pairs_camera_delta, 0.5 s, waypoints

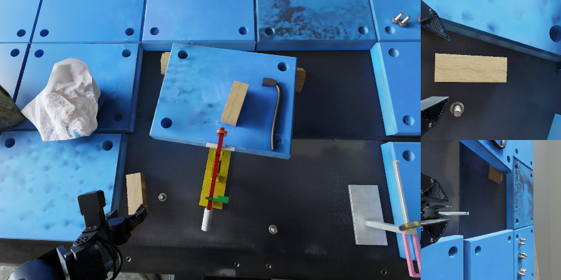R 538 183 489, 4 -68 73, 100 1 -4, 26. L -260 227 686, -3 -10 99, 98 -19 1, 80. Camera 764, -4 -24 -97

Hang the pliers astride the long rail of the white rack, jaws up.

R: position x=+7 y=+3 z=+10 rotation rx=+0.4 ry=+0.3 rz=-0.2 grip=-26 | L: position x=+0 y=+0 z=+0 rotation rx=+0.0 ry=+0.0 rz=+0.1 grip=+1
